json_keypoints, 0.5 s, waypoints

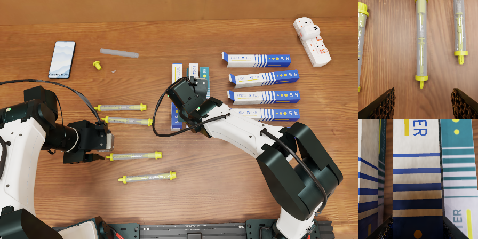R 380 -20 44, 52 -2 -86, -4 -100 0, 36. L 231 247 129, 0 -42 -91, -100 -1 0, 50. Camera 68 26 801, 34 0 -94, -3 -100 -1
{"right": {"points": [318.3, -17.8, 146.4, 381.3, 7.9, 43.6, 379.1, -48.3, 43.6]}, "left": {"points": [230.0, 296.5, 237.9, 195.7, 246.4, 128.7, 265.5, 247.0, 128.8]}}

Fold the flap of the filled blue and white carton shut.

{"right": {"points": [320.0, -17.2, 153.8, 382.2, 11.2, 50.8, 380.7, -48.2, 50.7]}, "left": {"points": [230.7, 296.7, 238.1, 196.4, 246.2, 129.0, 266.5, 246.8, 129.2]}}
